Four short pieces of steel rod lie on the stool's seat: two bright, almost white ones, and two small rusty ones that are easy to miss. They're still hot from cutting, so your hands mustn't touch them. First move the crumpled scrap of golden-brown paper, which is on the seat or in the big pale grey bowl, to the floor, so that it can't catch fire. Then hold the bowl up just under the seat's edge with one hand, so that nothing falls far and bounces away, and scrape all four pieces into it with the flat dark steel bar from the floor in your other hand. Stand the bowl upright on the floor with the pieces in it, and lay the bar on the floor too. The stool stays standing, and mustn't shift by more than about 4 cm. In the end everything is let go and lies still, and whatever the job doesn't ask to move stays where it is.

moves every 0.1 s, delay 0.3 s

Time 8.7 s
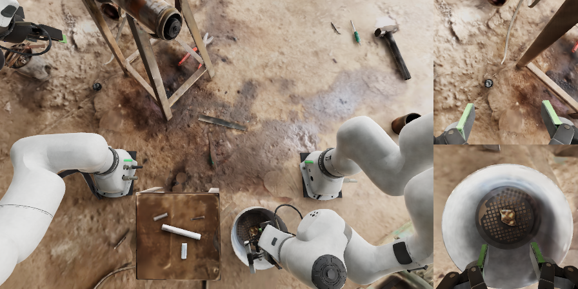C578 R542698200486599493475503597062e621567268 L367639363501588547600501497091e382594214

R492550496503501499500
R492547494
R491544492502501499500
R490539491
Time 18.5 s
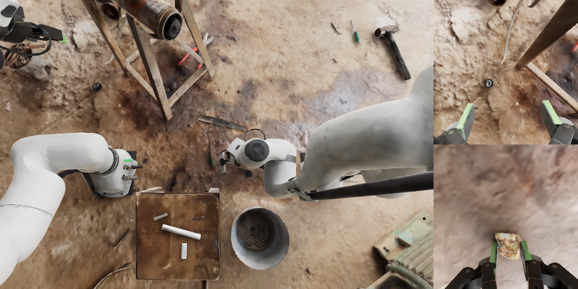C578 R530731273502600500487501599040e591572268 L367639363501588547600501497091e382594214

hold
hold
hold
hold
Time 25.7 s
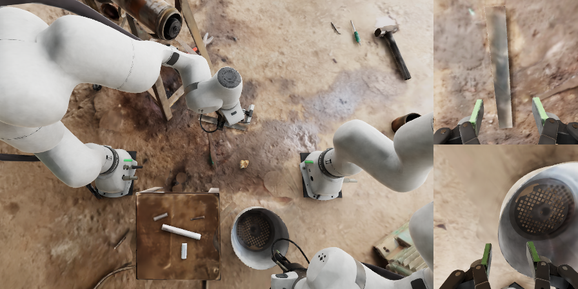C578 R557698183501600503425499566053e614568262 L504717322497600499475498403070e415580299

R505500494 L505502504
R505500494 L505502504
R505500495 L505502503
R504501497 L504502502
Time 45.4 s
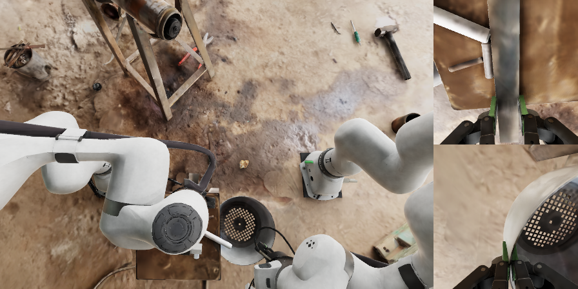C578 R540691194492600506423490563006e616567266 L481664239493600506400493501032e371570257

L537505495499493499490
L535506495499494499490
L532506494498496499490
L530506494498497499490
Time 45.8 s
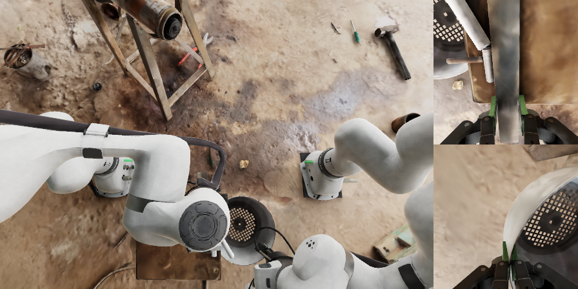C578 R540691194492600506423490563006e616567266 L490665240493600506401493492032e380569259

R499498500499500500493 L524505494499497499490
R499497499499500501492 L518505494
R499496499499500501492 L513504493
R499496500 L510504494
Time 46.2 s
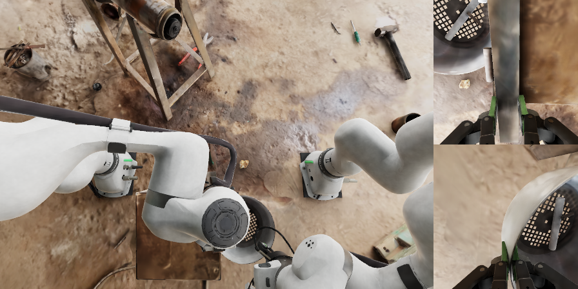C578 R541692194493600506423490563008e615567266 L497665240493600505401493490032e387569262

R500497501 L505491494
R500497501 L501479494
R500498502 L490470498499499499490
R501498502 L479465503499499498490
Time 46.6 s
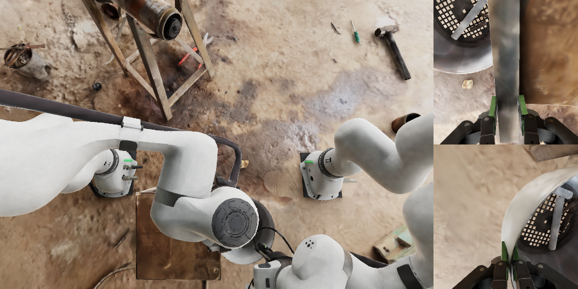C578 R540691194492600506423490563009e615567266 L499665240493600505401493489032e390569263

R501498502 L468470508498499497490
R501499502 L461477512498500496490
R501500502 L468488510498500496490
R501501503 L467495509498500496490
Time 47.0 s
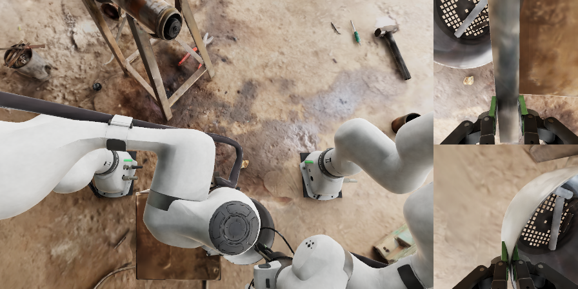C578 R540691194492600505423490563009e616567266 L496656241493600506401494488032e385569261

R502501503 L469498508498501497490
R501501503 L470499507497501497490
R501501502 L477499505497501498490
L480499503497501498490
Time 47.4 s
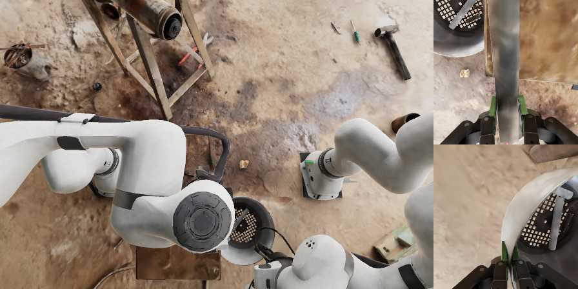C578 R540691194492600505423490563009e616567266 L489652244496600506401496488032e375570257

L482500502497501498490
L483500501496500498490
L484501501496500498490
L485501500496501498490
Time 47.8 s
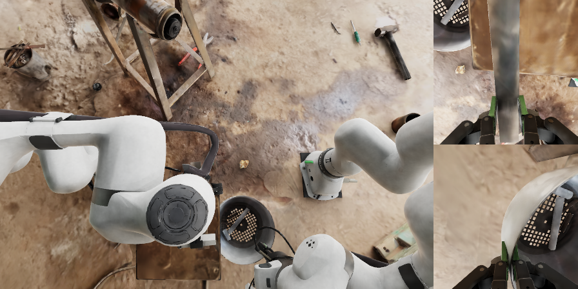C578 R540691194492600505423490563009e616567266 L484651247497600507401498488032e367571255

L485501500496501498490
L485500500496501498490
L487501499496501498490
L490501498496501498490
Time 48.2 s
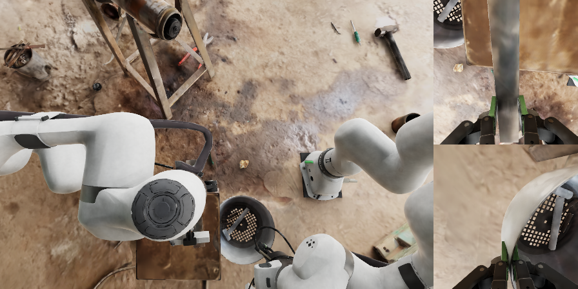C578 R540691194492600505423490563009e616567267 L480650248498600507401499488032e363572254

L493502496496501499490
L494503495496500499490
L495504495496500499490
L496504495496500499490
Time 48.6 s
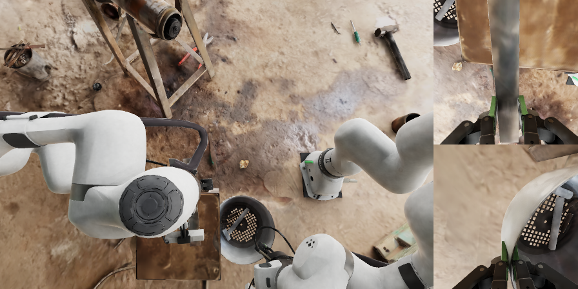C578 R540691194492600505423490563009e616567267 L478649249499600507401500489032e360573253

L497503497497501499490
L499502498
hold
L502500499
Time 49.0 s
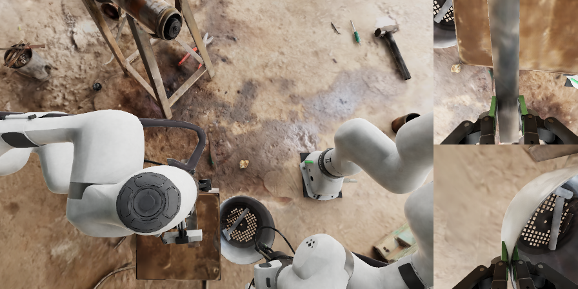C578 R540691194492600505423490563009e616567267 L477650248498600505401499489032e359573253

L503500500
L502500500
hold
hold
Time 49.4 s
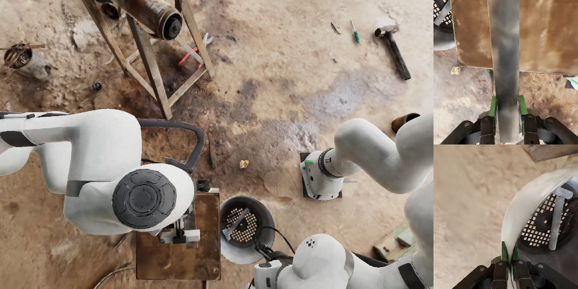C578 R540691194492600505423490563009e616567267 L477650248499600504401500489032e358574253

hold
L501501513
L502502527
L502503540
L502504549
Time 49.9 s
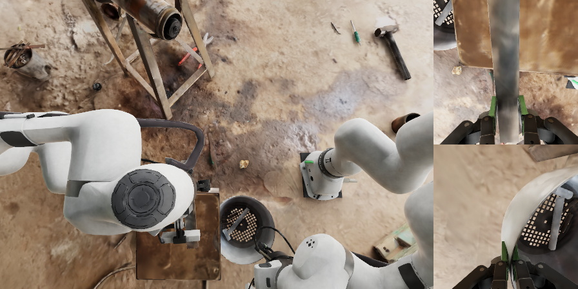C578 R540691194492600505423490563009e616567267 L477650248500600504401500489032e358573254

L502504554
L501503555
L501504555503500500490
L501505554503500501490
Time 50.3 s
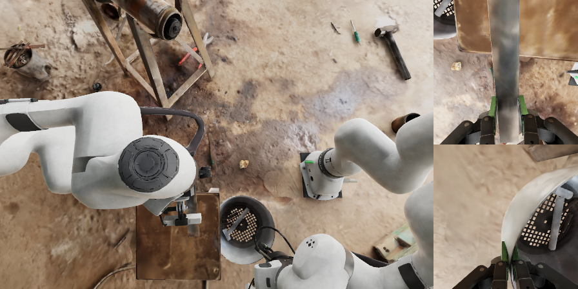C578 R540691194492600505423490563009e616567267 L478651259500600501401500489032e358573254

L500509553503500501490
L501512552503500501490
L501519549503500501490
L502525547503500502490
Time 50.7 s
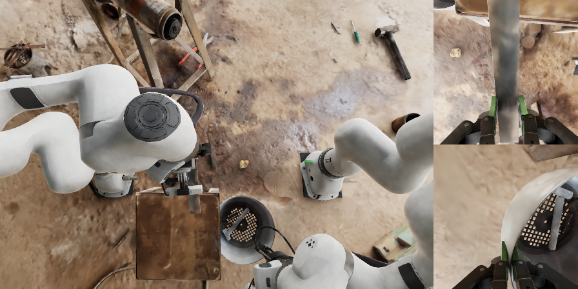C578 R540691194492600505423490563009e616567267 L478652274501600500401501488032e360573255

L501533541503500502490
L501538536502501502490
L500543529502501503490
L499546524502501503490
